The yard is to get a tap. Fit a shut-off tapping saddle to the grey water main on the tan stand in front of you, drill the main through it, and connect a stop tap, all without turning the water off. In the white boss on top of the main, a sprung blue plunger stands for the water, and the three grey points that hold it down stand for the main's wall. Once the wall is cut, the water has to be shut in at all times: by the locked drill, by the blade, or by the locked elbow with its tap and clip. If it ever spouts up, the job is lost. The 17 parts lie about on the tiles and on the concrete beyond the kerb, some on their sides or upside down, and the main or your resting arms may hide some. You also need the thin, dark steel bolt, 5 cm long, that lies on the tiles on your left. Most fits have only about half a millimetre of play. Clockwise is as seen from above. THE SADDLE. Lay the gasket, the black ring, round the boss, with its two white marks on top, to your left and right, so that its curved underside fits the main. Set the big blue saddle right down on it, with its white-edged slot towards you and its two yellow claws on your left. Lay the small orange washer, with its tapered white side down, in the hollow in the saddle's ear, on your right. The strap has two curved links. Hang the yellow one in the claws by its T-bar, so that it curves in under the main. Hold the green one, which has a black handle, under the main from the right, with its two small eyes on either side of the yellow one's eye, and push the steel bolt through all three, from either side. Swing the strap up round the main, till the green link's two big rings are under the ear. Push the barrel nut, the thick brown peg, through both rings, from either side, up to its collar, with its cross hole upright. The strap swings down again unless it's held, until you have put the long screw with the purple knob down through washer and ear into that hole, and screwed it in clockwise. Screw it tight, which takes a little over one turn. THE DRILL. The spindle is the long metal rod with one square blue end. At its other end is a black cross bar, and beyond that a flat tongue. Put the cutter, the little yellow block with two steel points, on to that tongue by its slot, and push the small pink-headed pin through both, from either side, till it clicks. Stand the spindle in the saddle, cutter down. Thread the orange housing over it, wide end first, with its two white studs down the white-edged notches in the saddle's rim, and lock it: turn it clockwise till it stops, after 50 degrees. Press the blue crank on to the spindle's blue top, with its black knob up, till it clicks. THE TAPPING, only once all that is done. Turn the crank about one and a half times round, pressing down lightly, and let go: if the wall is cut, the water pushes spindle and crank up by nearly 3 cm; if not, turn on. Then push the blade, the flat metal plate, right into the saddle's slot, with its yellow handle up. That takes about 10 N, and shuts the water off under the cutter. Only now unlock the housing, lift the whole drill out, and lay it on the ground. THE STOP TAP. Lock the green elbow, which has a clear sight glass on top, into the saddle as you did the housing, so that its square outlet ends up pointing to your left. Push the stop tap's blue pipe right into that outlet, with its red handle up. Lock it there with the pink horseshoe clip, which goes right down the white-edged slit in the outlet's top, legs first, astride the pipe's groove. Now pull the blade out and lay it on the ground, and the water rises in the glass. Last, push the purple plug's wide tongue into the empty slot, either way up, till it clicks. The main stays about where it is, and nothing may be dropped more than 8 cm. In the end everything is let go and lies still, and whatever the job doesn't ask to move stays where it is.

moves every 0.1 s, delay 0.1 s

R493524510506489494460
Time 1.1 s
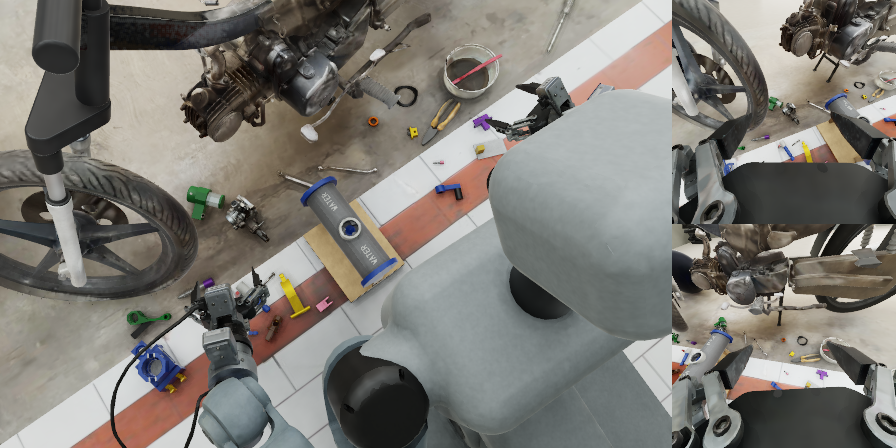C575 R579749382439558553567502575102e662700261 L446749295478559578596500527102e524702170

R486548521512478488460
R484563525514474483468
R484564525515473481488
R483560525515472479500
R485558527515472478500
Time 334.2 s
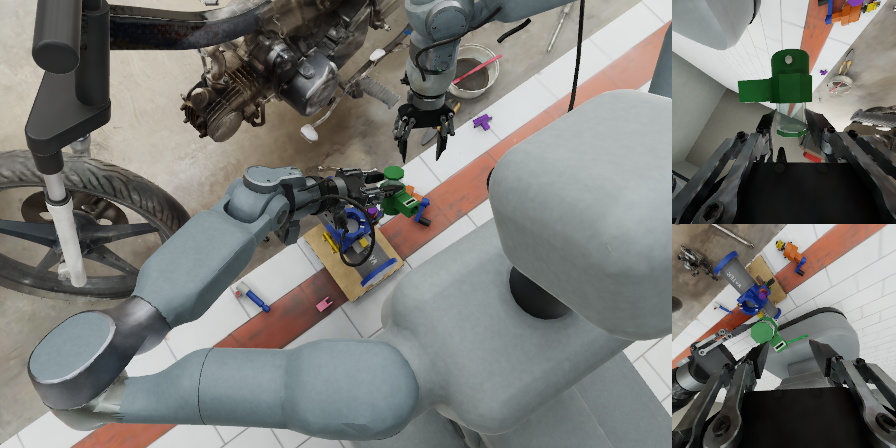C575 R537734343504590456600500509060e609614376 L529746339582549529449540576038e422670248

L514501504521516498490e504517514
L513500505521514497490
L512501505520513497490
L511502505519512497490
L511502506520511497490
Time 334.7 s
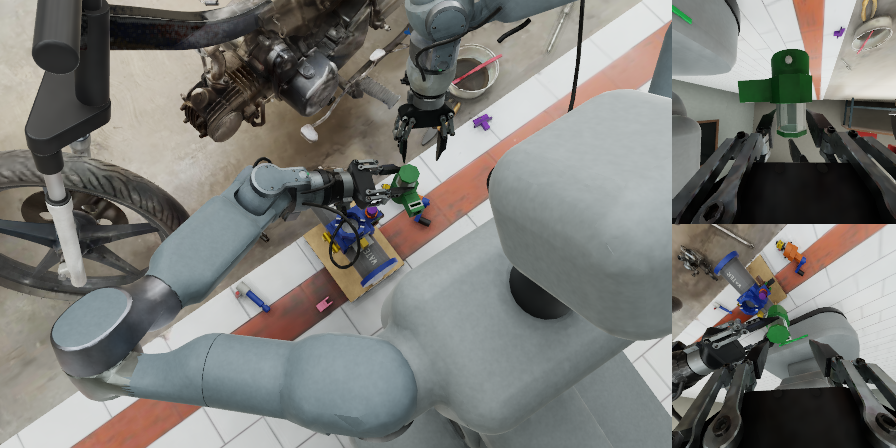C575 R537734343504590456600500509060e609614376 L536747340591537521475507596038e424676256

L512502505520512497490
L512502505519512497490
L507501505511507498490e506516507
L501500504503501499490e503510499
L500498502
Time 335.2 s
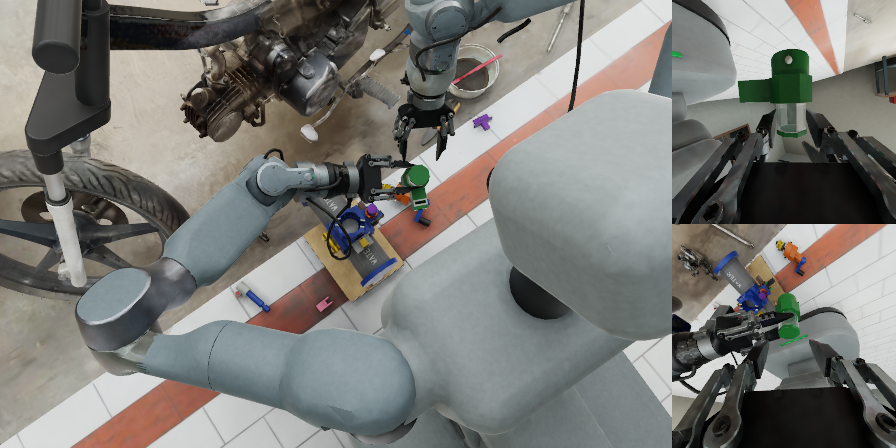C575 R537734343504590456600500509060e608614376 L540748341595528514492480598038e427683263

hold
hold
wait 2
R500509497498497499500
R500516494497495498500
R500514495498496498500
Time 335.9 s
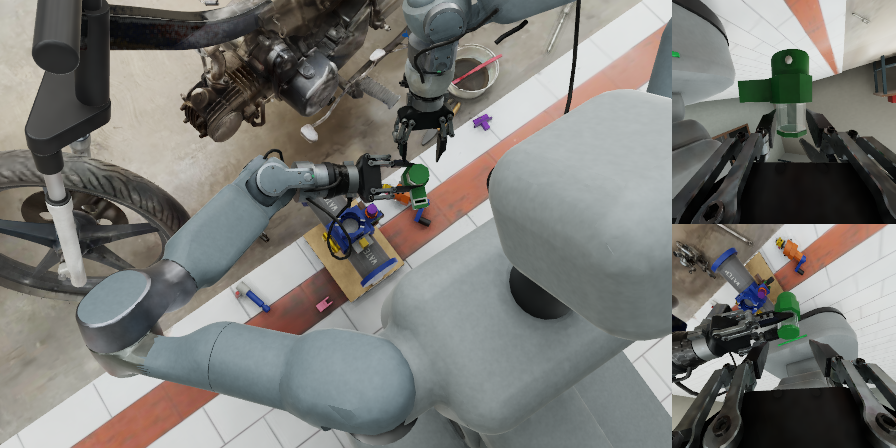C575 R537736342506589455599499512060e607615377 L540748342595528515491479597038e427684262

R500511497499497499500
R499510497499497500500
R500509496499497500500
R499507497499498500500e497511506
R499504499e500510505
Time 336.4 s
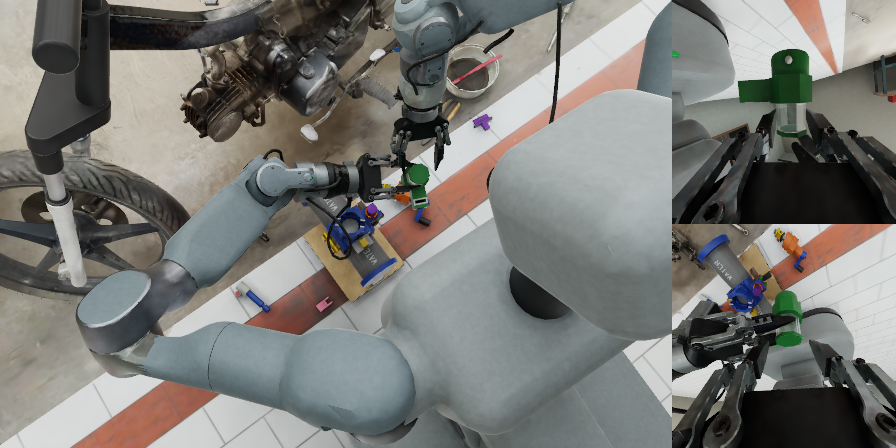C575 R538741340510588454598498517060e602618380 L540748342595528515491479597038e427684262

R499504499
R500505499
R500506498
R500504497
R501503498500499499492
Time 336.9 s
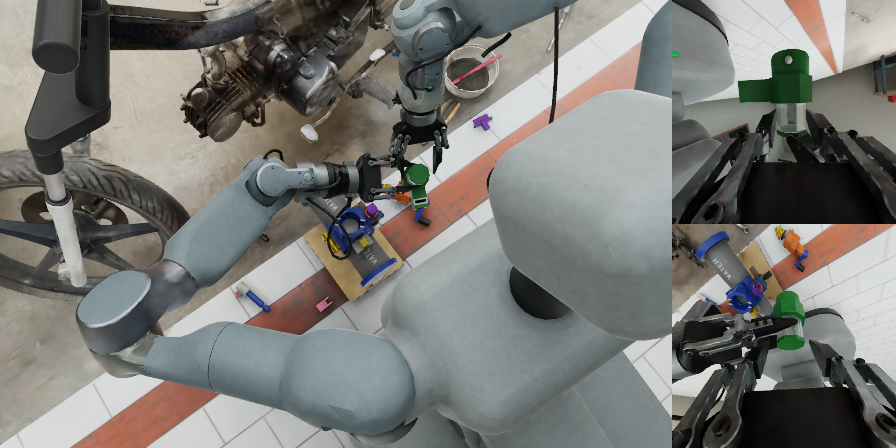C575 R537743339510588453598499518060e602621381 L540748342595528515491479597038e427684262

R501503498500499499492
R501502499500500500460e502505502
R500501501500500500460e503504502
R500500500500500500460
R499500500500500500462
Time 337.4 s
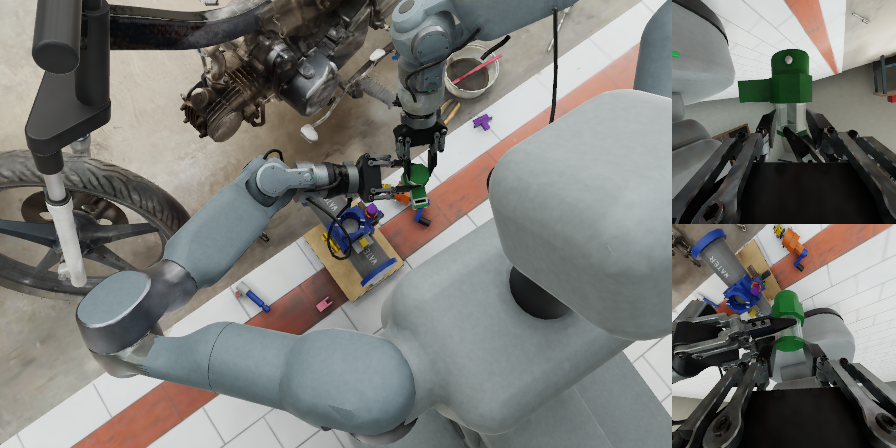C575 R538744338511588453598498518038e601622382 L540748342595528515491479597038e427684262

R499500500500500500462
R499500500500500500462
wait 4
L500500500500500500514
L500500500500500500513
L500500500500500500512
hold
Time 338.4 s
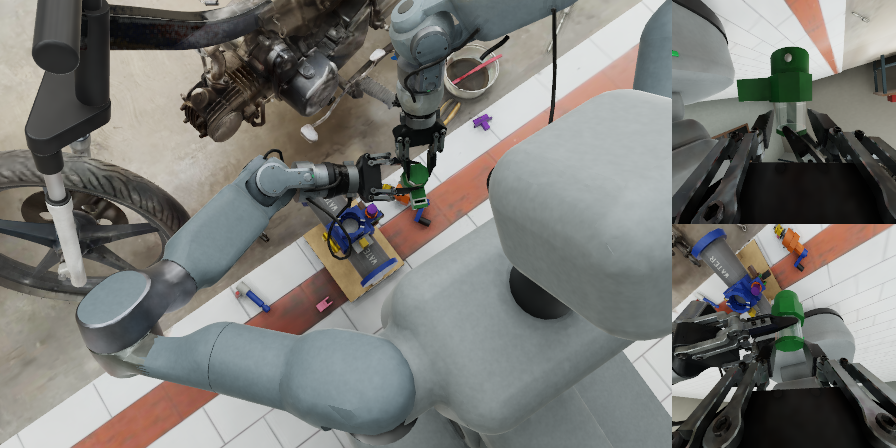C575 R538744338511588453598498518038e601623382 L540747342595527515491479597048e427684262

hold
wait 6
L488497498
L475494496
L467489498494498501500
L469486500488497501500e495490482
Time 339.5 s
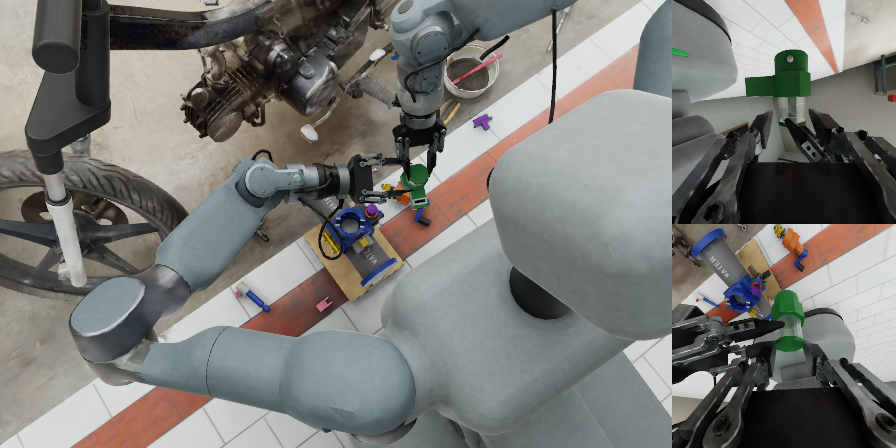C575 R538744338511588453598498518038e601623382 L534746340595528514491482598050e426681259

L475481502479495502540e495488488
L481477504472493502540
L484475503469491502540
L484476503468490503521
L484480500467488503510
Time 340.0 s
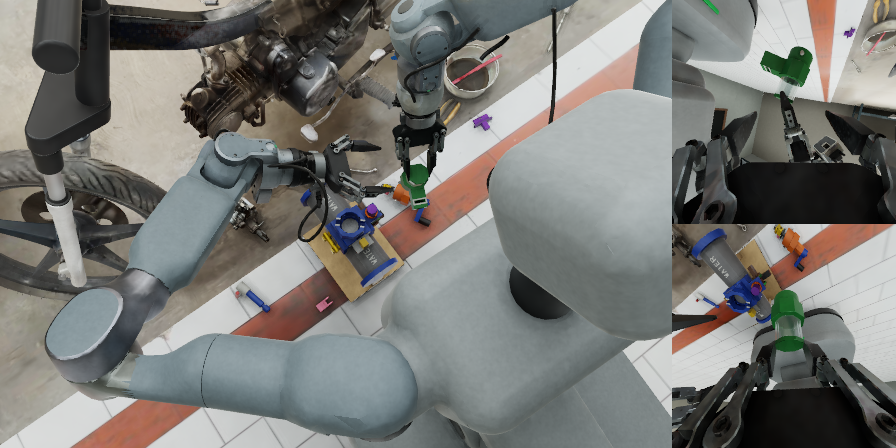C575 R538744338511588453598498518038e601623382 L523736341593536511478528593095e423674254

L484481500467486503500
L484486497467483503500e497487486
L485487497467482504500e498486486
L486490494469480503500
L486493494470479503500
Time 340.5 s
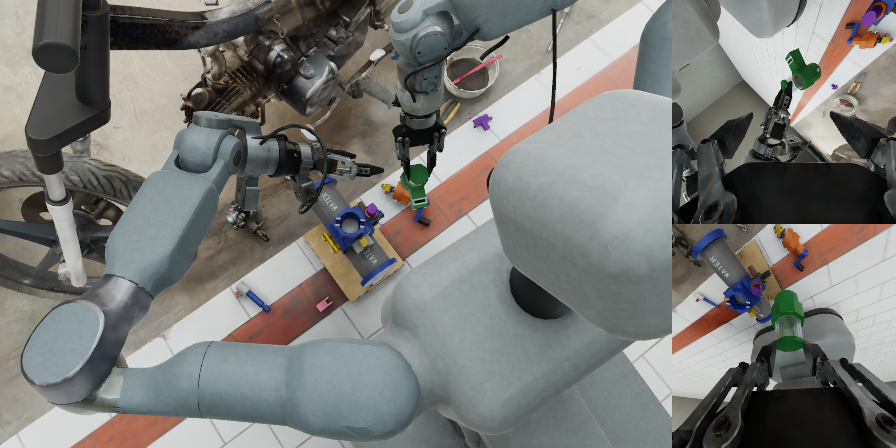C575 R538744338511588453598498518038e600623382 L515728341587547513453574548101e422663250

R482508493497504500490 L485501488470477502500e504428498
R464517486495508500490 L481507486470475504500e508434494
R457522483494509499490e465530511 L481513481472473502500
R457522484494509499490e468533510 L483515479474473500500
R457522484494509499490 L484518476476471496500
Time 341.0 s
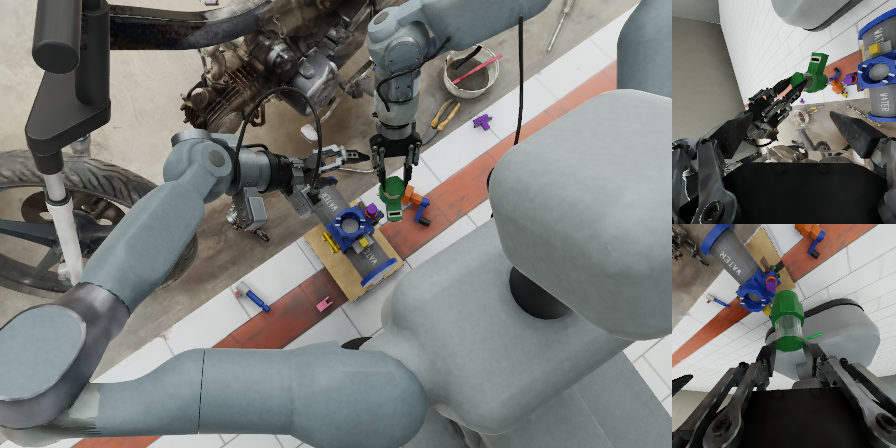C575 R524750333506584446600498507038e591630384 L507730337578557525447582479101e424640244

R458522484494509499490 L484520475477470495500
R463520486495508499490 L483525472478469491500e504509455
R467519488496508500490 L483526472480469488500
R481511493498504500490e492520502 L481531469481469484500
R494504497e500513502 L481531469482470482500
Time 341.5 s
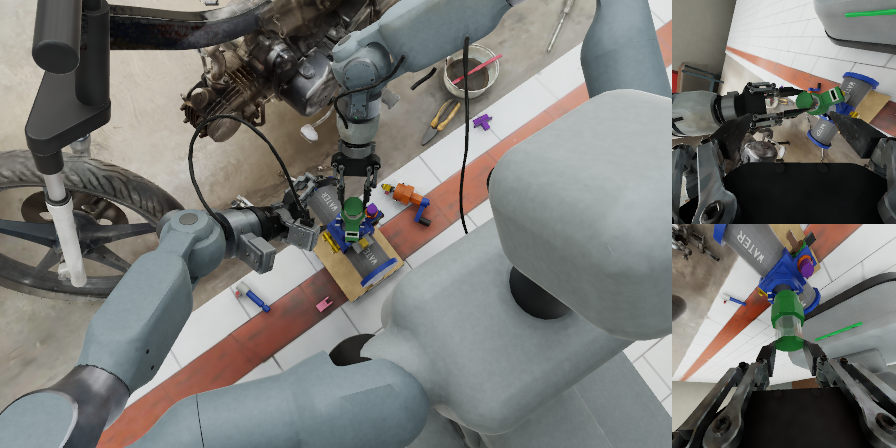C575 R506760326499579439600497493038e577643386 L497741325569559543487568428101e427644222

L478534467482471479500
L476534469483472477500e530550438
L476534471485476477500
L476532473487479477500
L476532472488482478500
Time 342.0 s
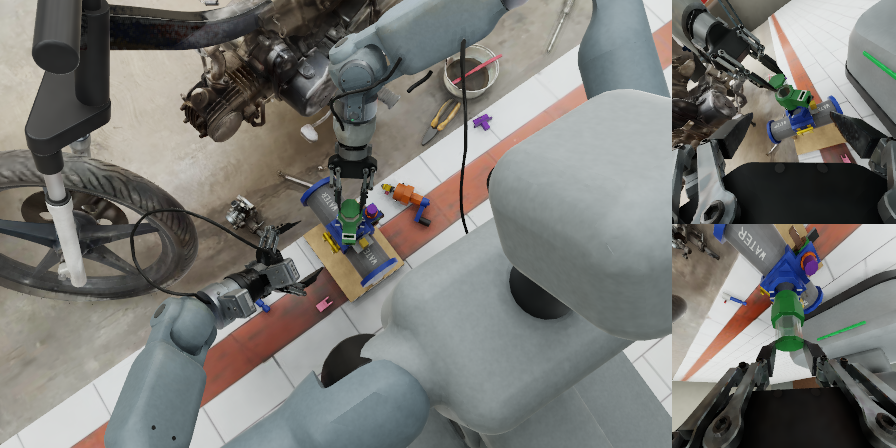C575 R505760325498579439600496493038e577646386 L487756310566545560547537420101e436662197

L477535469488485479500
L480536468487486479500e496513509
Re504505502 L479533471484484479500
Re505506502 L483521481490488485500e508521486
L489514487496495493500e509518484
